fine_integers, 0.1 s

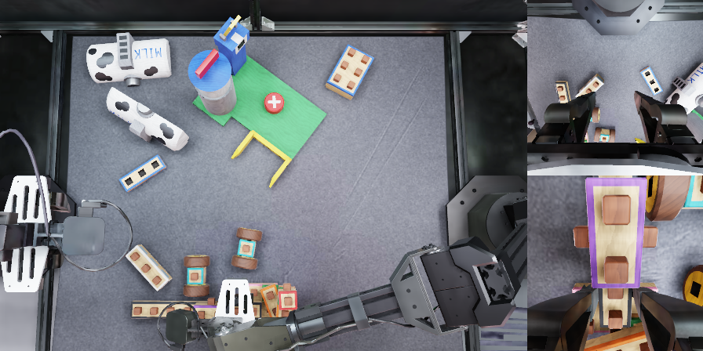R -166 35 39, 1 0 -100, 100 0 1, 31. L -7 305 206, 0 -4 -100, 100 0 0, 53. Camera 2 -9 844, 12 0 -99, 0 -100 0
-16579,3493,3898,22177,22117,43,3119,-666,30466,20552,21971,22045,-435,5324

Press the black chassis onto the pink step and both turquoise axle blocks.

-16775,3504,3170,22241,22151,60,0,-764,30331,19933,22118,22190,-122,5400
